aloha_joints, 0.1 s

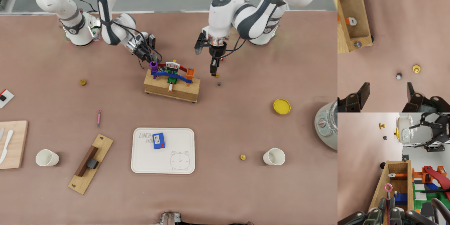R joints 90 28 -16 -150 -154 103 98, 270 -37 74, 65 74 -16, 11 12 99, 8. L joints -49 -8 -1 -154 29 148 34, 303 231 126, 25 9 -96, -92 32 -21, 60. Camera 852 20 1050, -33 -2 -94, -1 100 -2
[-0.863, -0.136, -0.010, -2.686, 0.513, 2.591, 0.590, 0.71, 1.572, 0.493, -0.281, -2.618, -2.680, 1.806, 1.703, 0.09]

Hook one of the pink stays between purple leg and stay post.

[-0.837, -0.121, 0.082, -2.725, 0.307, 2.639, 0.722, 0.71, 1.572, 0.494, -0.281, -2.617, -2.680, 1.806, 1.703, 0.00]
